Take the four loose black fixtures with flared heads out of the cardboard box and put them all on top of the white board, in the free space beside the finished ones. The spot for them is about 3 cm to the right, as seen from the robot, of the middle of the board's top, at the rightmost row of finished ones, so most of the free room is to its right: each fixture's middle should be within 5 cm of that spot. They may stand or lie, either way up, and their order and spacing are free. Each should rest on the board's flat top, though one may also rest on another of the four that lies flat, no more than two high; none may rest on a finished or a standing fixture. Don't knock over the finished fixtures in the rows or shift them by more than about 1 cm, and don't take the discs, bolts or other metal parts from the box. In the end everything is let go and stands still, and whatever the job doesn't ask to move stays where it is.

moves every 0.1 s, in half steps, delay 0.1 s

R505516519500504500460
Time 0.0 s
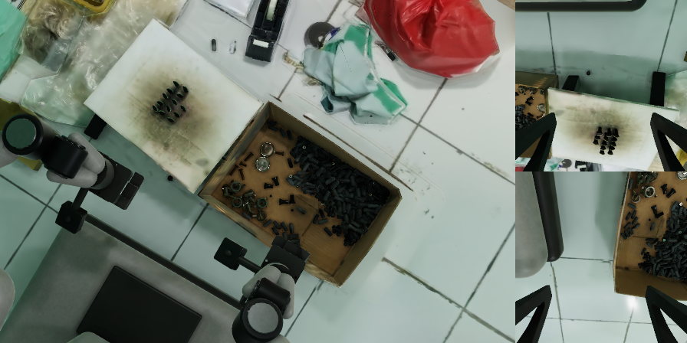C586 R509798224500600499549501587089e533712153 L434799268503600496413505549089e351742247

R510536537501506502460
R513548553505516505460
R506554552508524506467
R505544538505522505484e503544534
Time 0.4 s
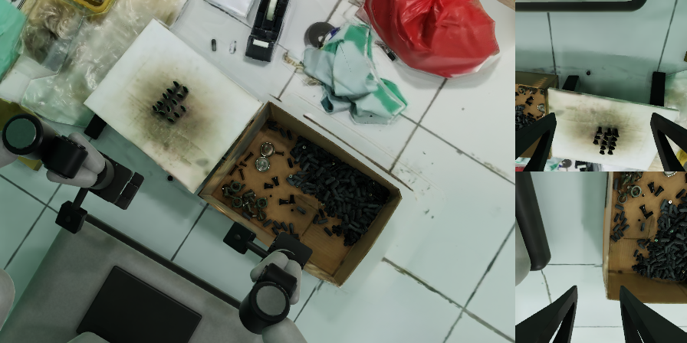C586 R513805233499600503558498581028e534719158 L434799268503600496413505549089e351742247

R499544534505524509495e500548529
R506542542508532508500
R510550549510536507500
R500560537509536510500
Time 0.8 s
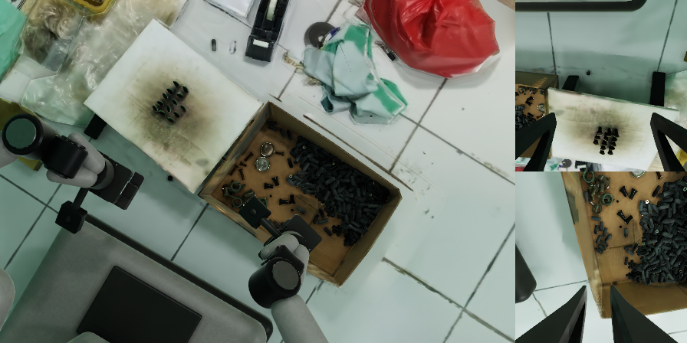C586 R516812242497599511574495567022e534731163 L434799268503600496413505549089e351742247

R498560538509536510500
R503560539509536510500
R499562540510536512500
R498562538509536510500
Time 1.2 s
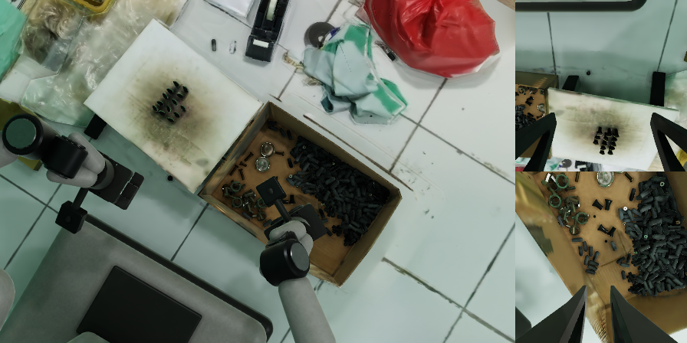C586 R519822251496598520589494546022e530748166 L434799268503600496413505549089e351742247

R497562534509536510500
R495564535510536512500
R497566534510536512500e451572516
R495570533510536512500e447566519
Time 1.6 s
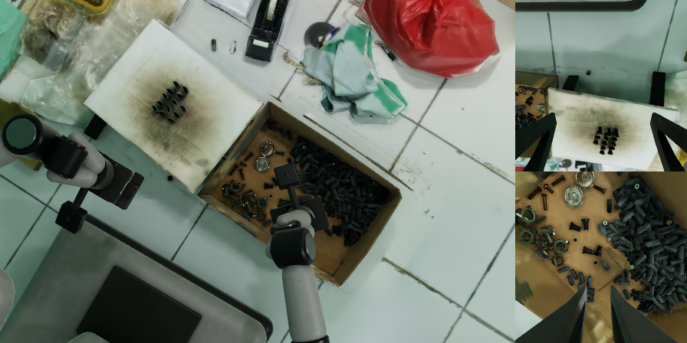C586 R522834258498596528598496521022e522764168 L434799268503600496413505549089e351742247

R492564531509526510500
R491556526508516506500
R493546519505510505500
R501536516505510503500
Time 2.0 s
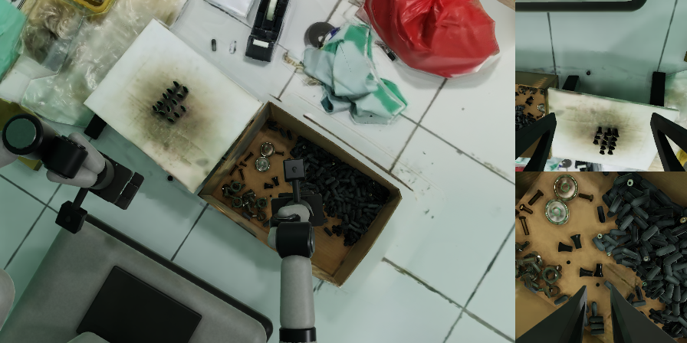C586 R521845262498595532600499508022e515772171 L434799268503600496413505549089e351742247

R501522512502506501500
R496518509
R496518507
R495518505
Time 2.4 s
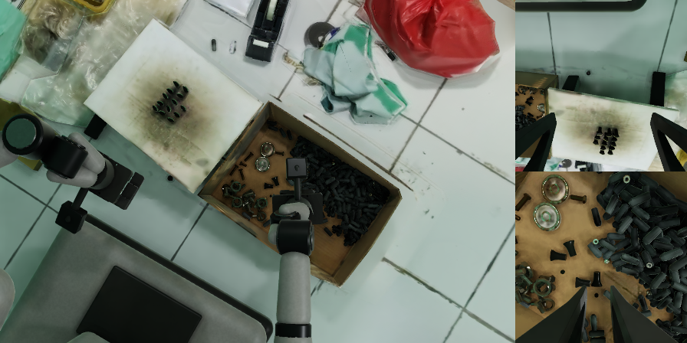C586 R522850263500594533600499504022e513774172 L434799268503600496413505549089e351742247

R495514505
R495514504
R493514504
R490514503
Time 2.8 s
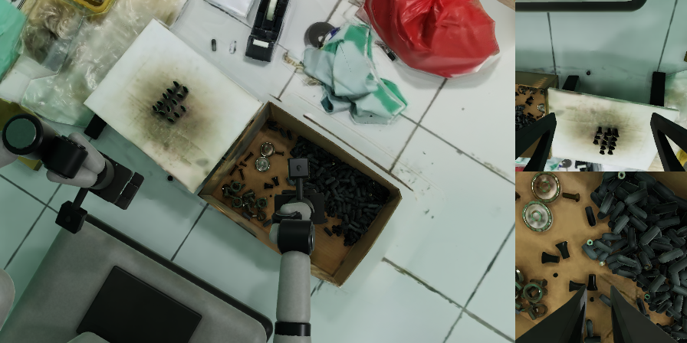C586 R523852263501594533600498504022e512774173 L434799268503600496413505549089e351742247

R488514503
R488512503
R488508501
R488504503
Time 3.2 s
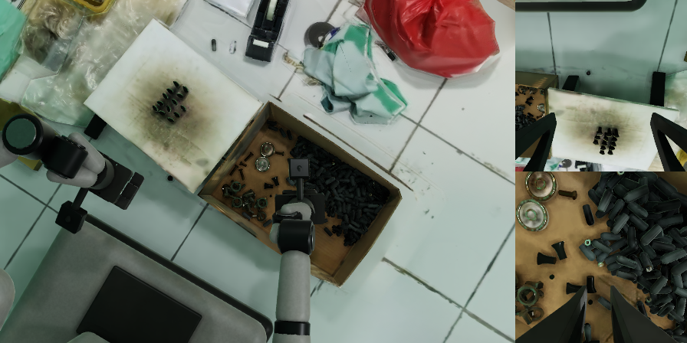C586 R523853263501594533600498503022e512775173 L434799268503600496413505549089e351742247

R488504503
R488504503
R488504503
R492502502
R496502501
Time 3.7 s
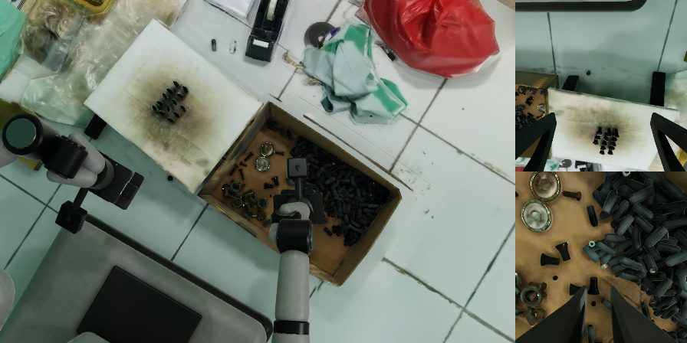C586 R522853264500594534600499504022e512775174 L434799268503600496413505549089e351742247

hold
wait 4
R496514501500504500500
R495526504500508500500
R492528502501508502500
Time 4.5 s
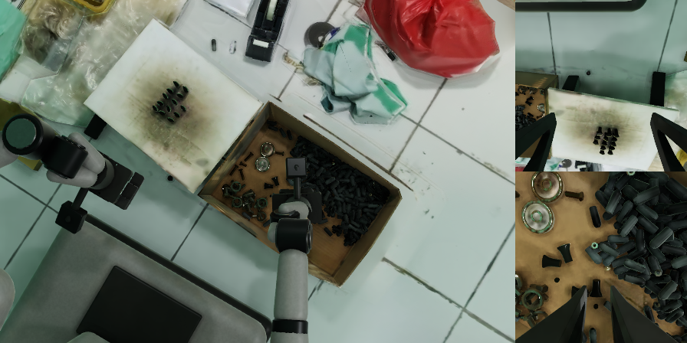C586 R520856264499594533600500503022e510776174 L434799268503600496413505549089e351742247

R501520502502506499500
R509514504501506498500
R512512505
R507506504
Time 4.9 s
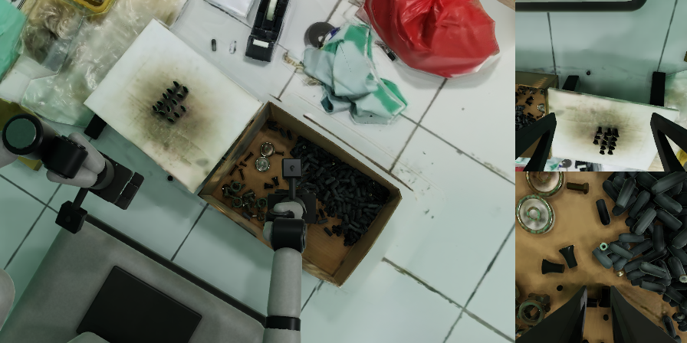C586 R519861264499594534600501501022e508777176 L434799268503600496413505549089e351742247

R507506502
R508510498
R507512496
R506516492
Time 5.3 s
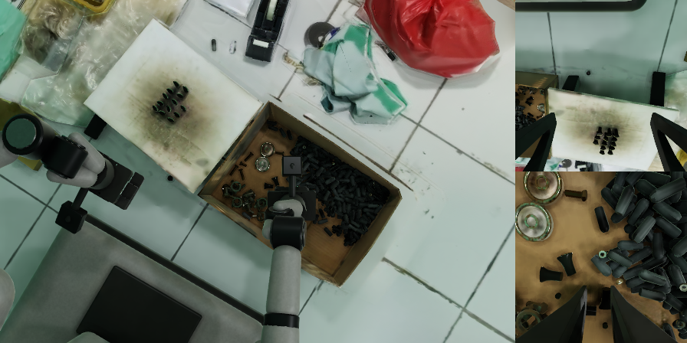C586 R519861266500594535600500501022e507777177 L434799268503600496413505549089e351742247

R505520488
R504518484498502499478
R503518482496502501478
R499518482494502502490
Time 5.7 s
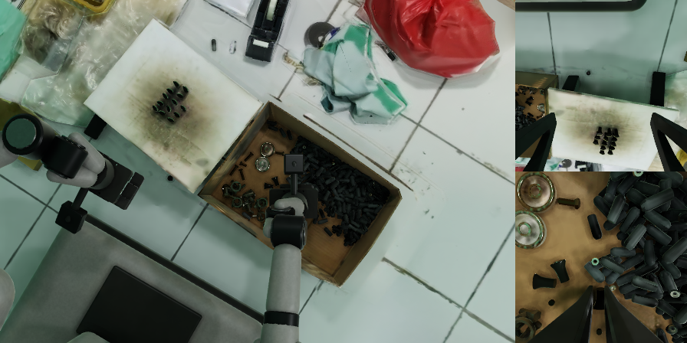C586 R521860268502593537600498500001e507777178 L434799268503600496413505549089e351742247

R498518480494502502500
R502518479494502502500
R500516479
R500516479
R501516481
R499516482
R499516482
R499514484
R499516482
R499516482
R499514482
R499514482
R499514484
R499514484
R499516484
R499514484
R499508484
R500502485
R500496485
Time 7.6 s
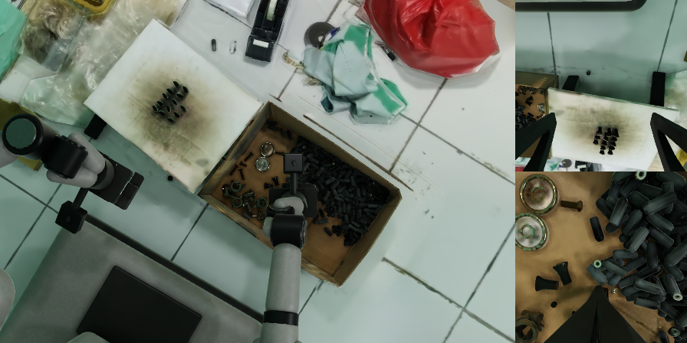C586 R520860267500593536600500500000e507777177 L434799268503600496413505549089e351742247

R501488487
R506480490498502499522
R507474496499502498522
R511472501501502498519
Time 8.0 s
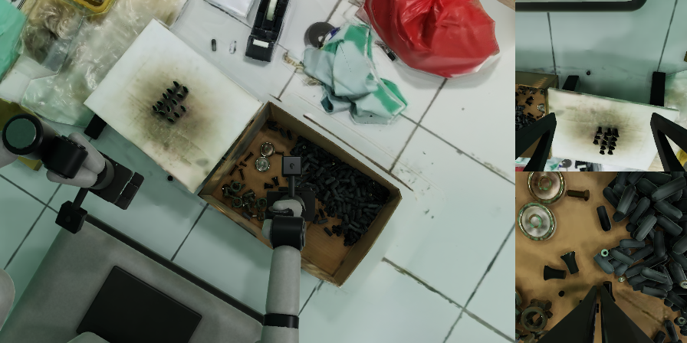C586 R518859265499594534600501500019e507778176 L434799268503600496413505549089e351742247

R510476499
R512484497
R512490499
R513492501
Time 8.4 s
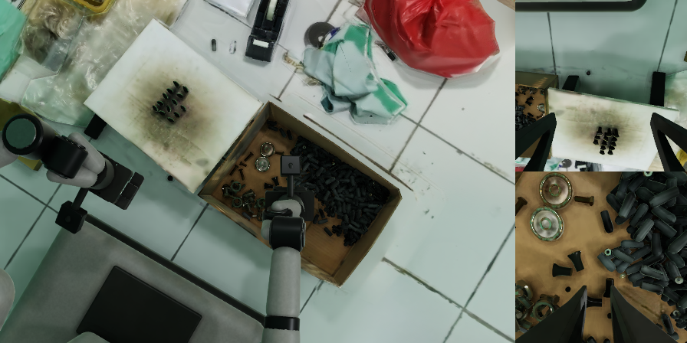C586 R518857265499594535600501500022e508777175 L434799268503600496413505549089e351742247

R513492501
R513492501
R513492501
R511492501
R506496500
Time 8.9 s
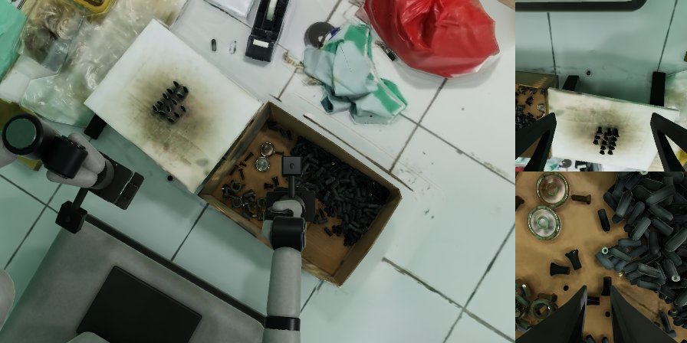C586 R519856265500594535600500500022e508777175 L434799268503600496413505549089e351742247

hold
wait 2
R504506501500504500506
R507512502500508500506
R505514503500508500500
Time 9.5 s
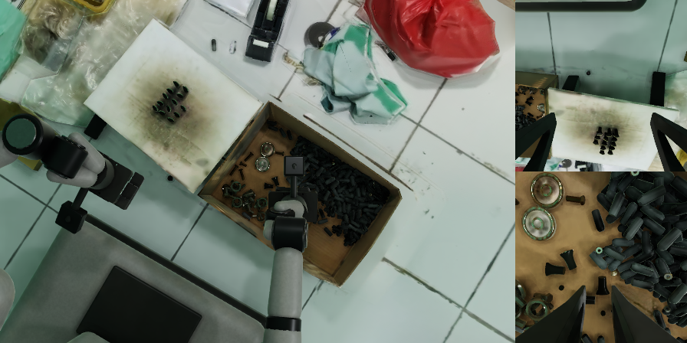C586 R522856265502594534600499497027e508778175 L434799268503600496413505549089e351742247

R493514506501506502500
R491512507
R496510507
R498510507
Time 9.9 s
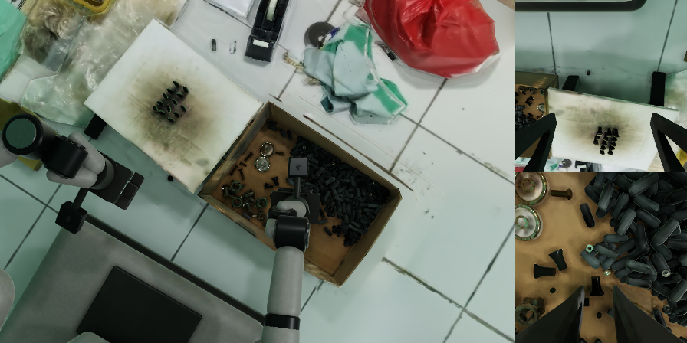C586 R522859264502594533600500494027e507778176 L434799268503600496413505549089e351742247

R496512507
R496508507
R494502508
R494500508
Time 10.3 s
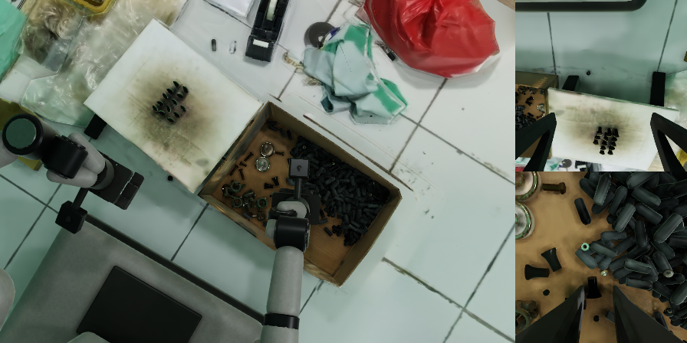C586 R522861264503594533600499493027e506778176 L434799268503600496413505549089e351742247

R494498508
R494498510
R494500508
R493500506
R497500503
hold
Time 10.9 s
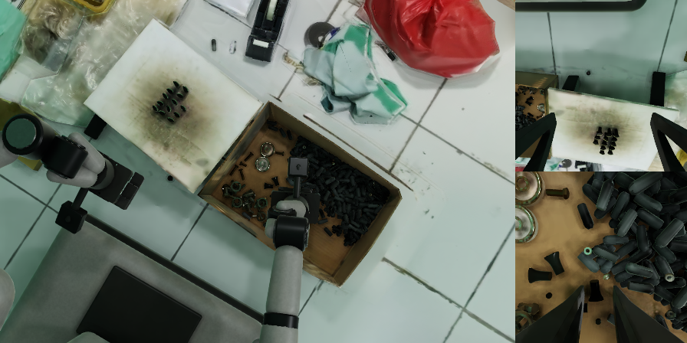C586 R522860265503594534600499494027e506779177 L434799268503600496413505549089e351742247

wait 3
R496504501
R495506504
R495506504
R497506503
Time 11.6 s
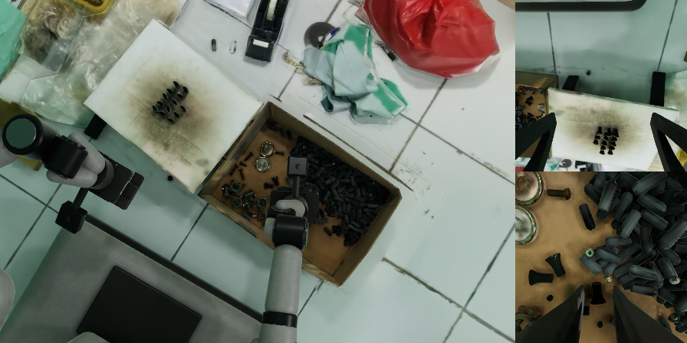C586 R521861265503594534600500493027e505779177 L434799268503600496413505549089e351742247

R498508501
R498508501
R498506501
hold
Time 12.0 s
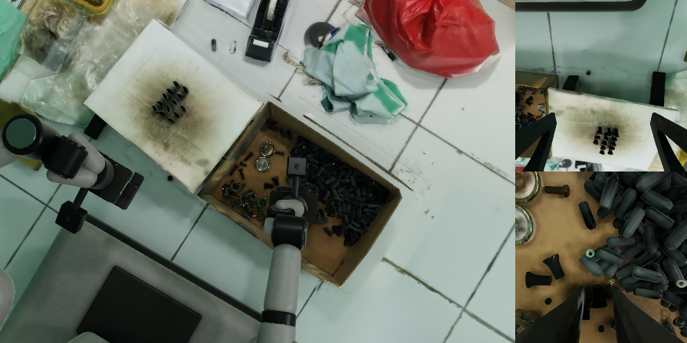C586 R521863265503594534600500493027e505779178 L434799268503600496413505549089e351742247

hold
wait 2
R499502502500500500473
R499502502500500500473
R500500500500500500486
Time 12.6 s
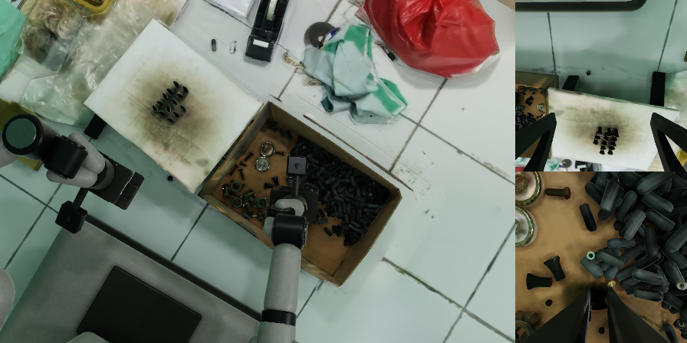C586 R521862266502594534600500494010e505779178 L434799268503600496413505549089e351742247

R503502495499500498491
R501502498499500498491
R499502498500500500491
hold
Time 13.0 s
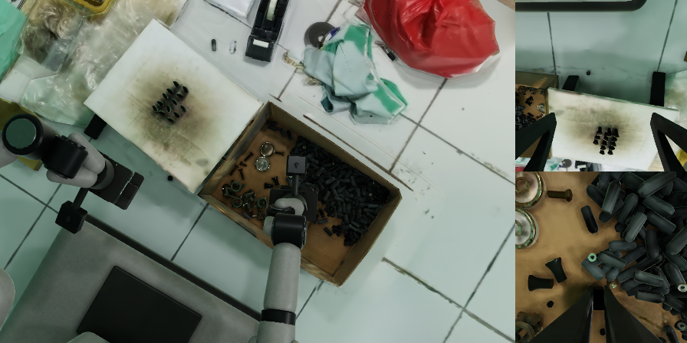C586 R521863266502594534600500494010e505779178 L434799268503600496413505549089e351742247

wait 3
R500484500
R500468500
R495444505
R491432507499498498491
R474420526504488499491
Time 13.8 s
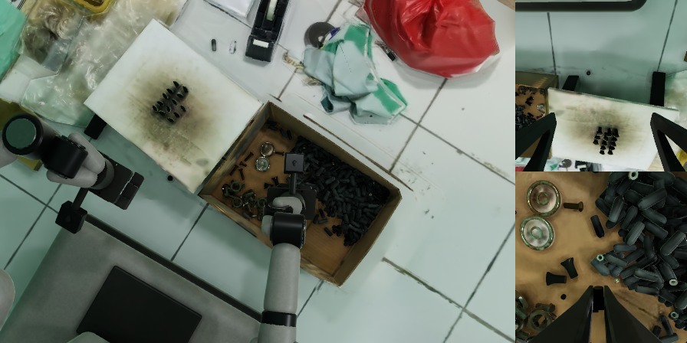C586 R518853268501593535600501495010e506778177 L434799268503600496413505549089e351742247

R462420536506482500491
R447424548508476500491
R435430558511472501491
R440446552510476499491
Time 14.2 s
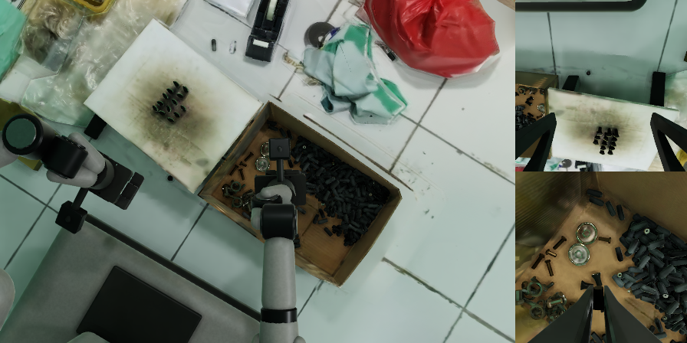C586 R509839276496591541600500509010e508775179 L434799268503600496413505549089e351742247

R450456550510480499491
R450462550508480500491
R446464553509480502491
R448466552510480499491
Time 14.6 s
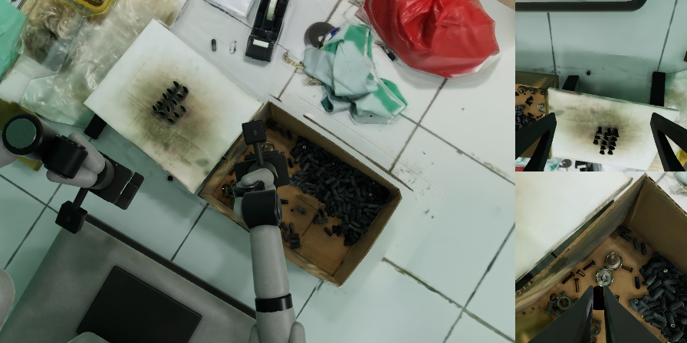C586 R498832286490588546597499524010e509771186 L434799268503600496413505549089e351742247

R448470550510480499491
R444474551509480502491
R444474553509482502491
R444474553508482500491
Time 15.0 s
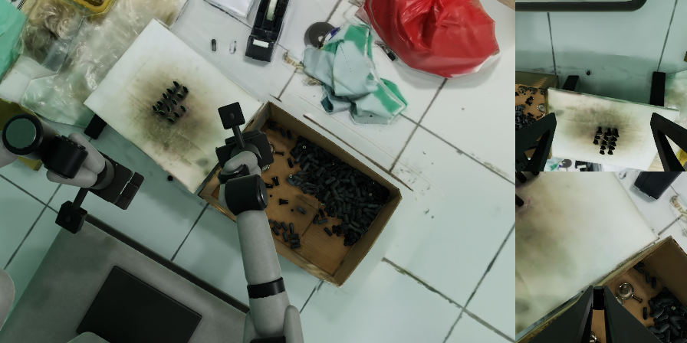C586 R489828295484586549594498534010e507768192 L434799268503600496413505549089e351742247

R441478554508480500491
R441482554508480500491
R442484552508482500491
R441488550506486500491
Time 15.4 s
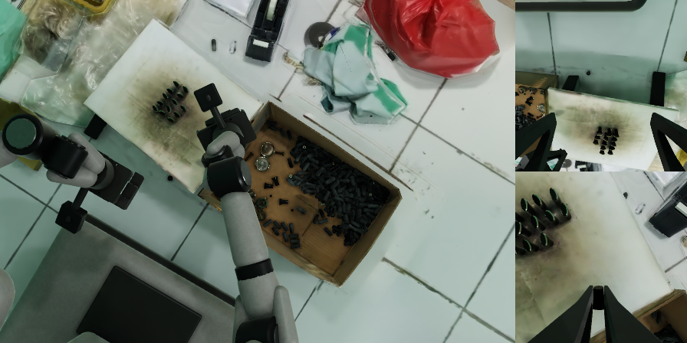C586 R479826305478583551589495545010e503765200 L434799268503600496413505549089e351742247

R448494544504490501491
R454496536504492501491
R467496524502494501491
R478506517
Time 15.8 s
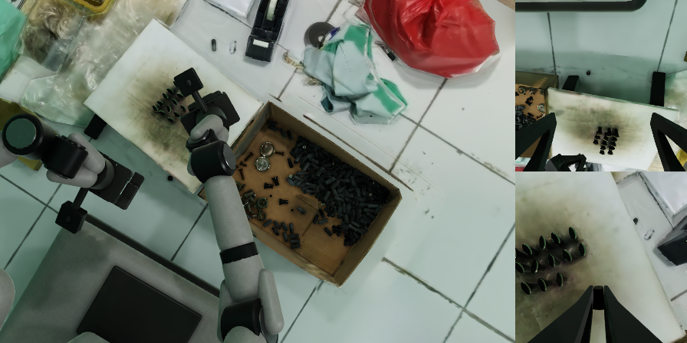C586 R471826312475582552587495550010e498763207 L434799268503600496413505549089e351742247

R483514513
R484514511
R484508511
R488504508
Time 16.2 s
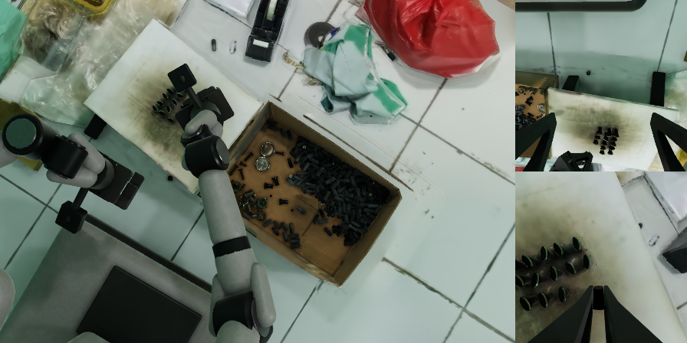C586 R469828314476582552586494550010e495762209 L434799268503600496413505549089e351742247

R495506504
R499508502
R498510501
R498510501
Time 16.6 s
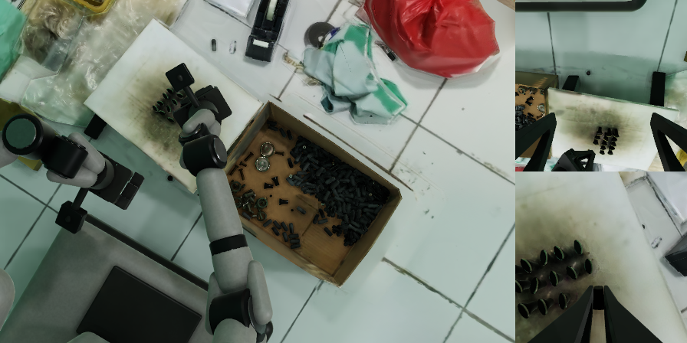C586 R468830314476582552586494551010e494762209 L434799268503600496413505549089e351742247

R497508503
R499504502
hold
R499498502
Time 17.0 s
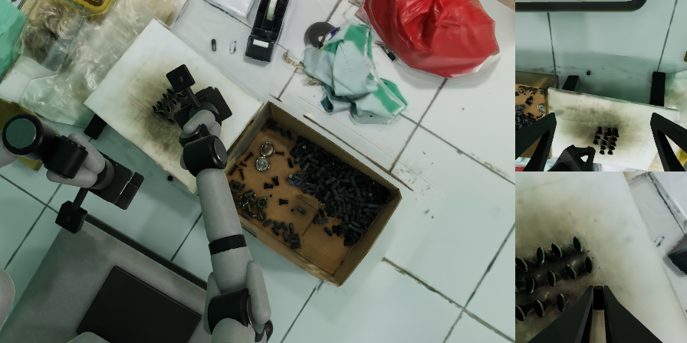C586 R468831314476582552586494550010e493762210 L434799268503600496413505549089e351742247

R499498502
R499496502
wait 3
R501506502
R500512500
